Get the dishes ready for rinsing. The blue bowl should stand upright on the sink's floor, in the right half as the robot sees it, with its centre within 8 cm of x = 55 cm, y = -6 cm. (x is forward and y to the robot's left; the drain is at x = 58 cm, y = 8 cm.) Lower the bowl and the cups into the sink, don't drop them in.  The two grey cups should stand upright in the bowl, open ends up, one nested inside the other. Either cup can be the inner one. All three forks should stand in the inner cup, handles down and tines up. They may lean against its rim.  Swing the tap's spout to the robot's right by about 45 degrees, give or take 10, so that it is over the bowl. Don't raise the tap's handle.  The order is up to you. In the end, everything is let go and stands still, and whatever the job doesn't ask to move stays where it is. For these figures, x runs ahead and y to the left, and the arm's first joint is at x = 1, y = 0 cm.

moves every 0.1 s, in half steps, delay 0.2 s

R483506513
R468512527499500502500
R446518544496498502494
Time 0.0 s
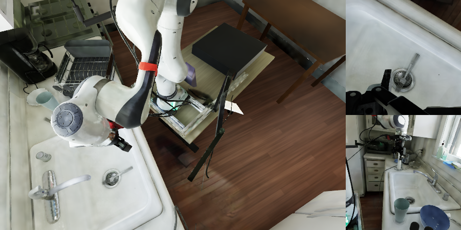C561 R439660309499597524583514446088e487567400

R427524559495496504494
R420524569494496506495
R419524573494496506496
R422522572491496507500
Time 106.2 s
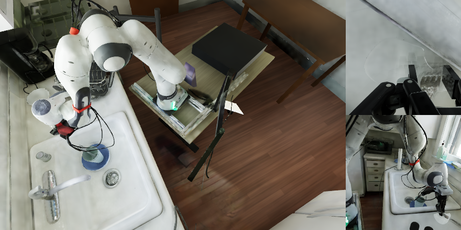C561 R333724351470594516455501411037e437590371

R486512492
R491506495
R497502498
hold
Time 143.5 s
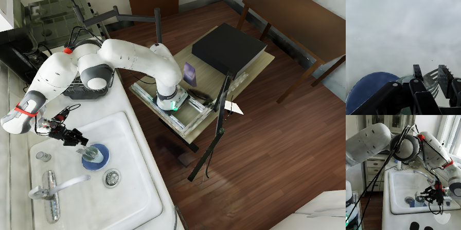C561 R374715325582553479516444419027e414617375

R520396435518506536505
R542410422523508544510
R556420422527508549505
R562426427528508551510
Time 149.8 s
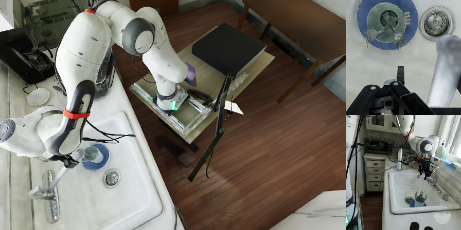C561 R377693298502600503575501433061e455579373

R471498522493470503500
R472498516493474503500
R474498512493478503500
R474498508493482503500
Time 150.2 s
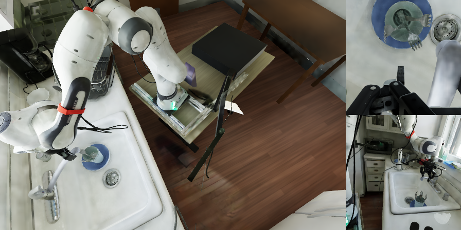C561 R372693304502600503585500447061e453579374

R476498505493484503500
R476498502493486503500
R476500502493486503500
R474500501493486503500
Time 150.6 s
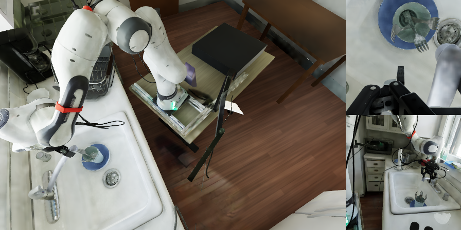C561 R369693306502600503588500453061e453579375

R478500498493488503500
R482502494493492503500
R486502492493494503500
R487504490493496503500
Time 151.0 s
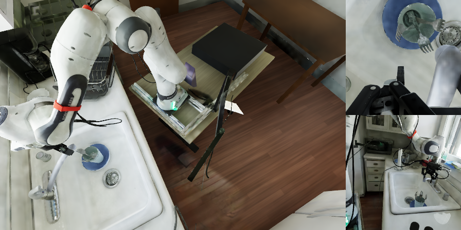C561 R368692307501600503590500457061e452579375

R487504490493496503500
R487504490493496503500
R491504492495496501500
R494504494
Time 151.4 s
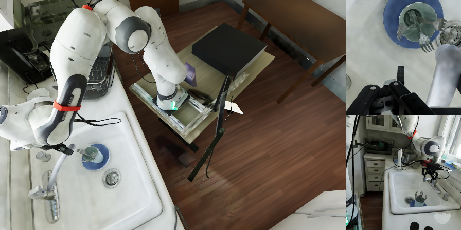C561 R367692307500600502591500458061e452579375

R499502495
hold
hold
hold
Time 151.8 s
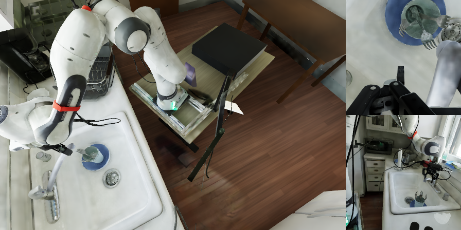C561 R366693306500600500591500459061e452579375

R504476500
R507452504
R512410507
R521374515
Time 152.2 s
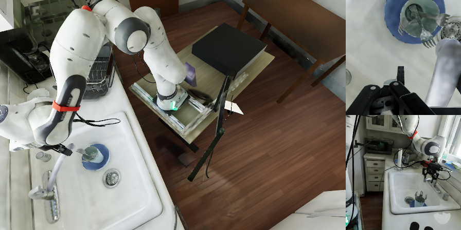C561 R365692306500600499591500459061e452578376

R526374518
R527388521
R524430522
R521466519507502497500
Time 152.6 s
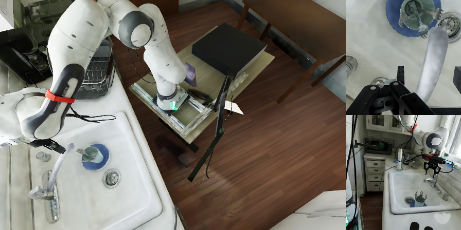C561 R366676305499600498591500459061e455576379

R518488517507502497500
R514498515508502498500
R512498514508502498500
R512498514508502498500
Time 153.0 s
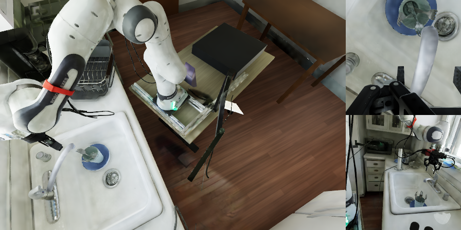C561 R367672306499600497591499459061e458574381

R509496512505502499500
R506494510
R503494507
R501494505
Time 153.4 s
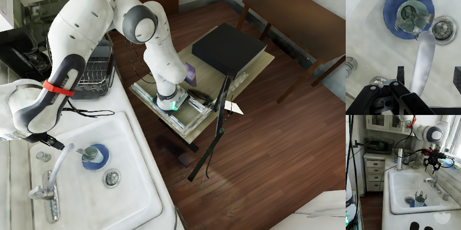C561 R368672307501600499591499459061e458574381

R501496503
hold
hold
hold
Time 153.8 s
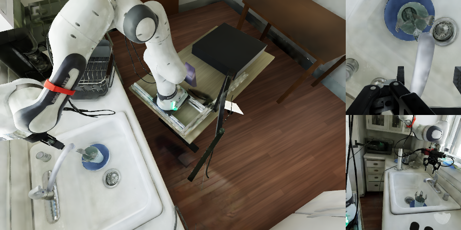C561 R369671307500600500591500458061e458574381

hold
hold
hold
hold
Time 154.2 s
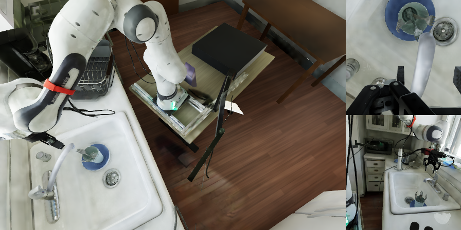C561 R368671308500600500591500458061e458574381

hold
hold
hold
hold
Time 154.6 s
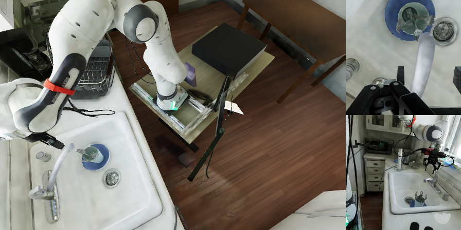C561 R369671308500600500591500458061e458574381

hold
hold
hold
hold
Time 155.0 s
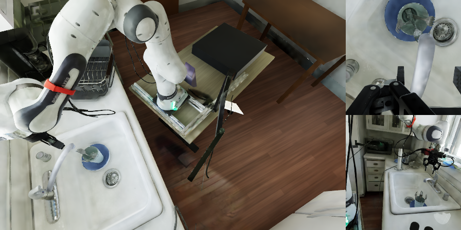C561 R369671308501600500591500458061e458574381

hold
hold
hold
hold
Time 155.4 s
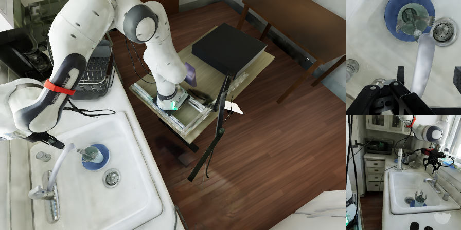C561 R369671308501600500591500458061e458574381

done
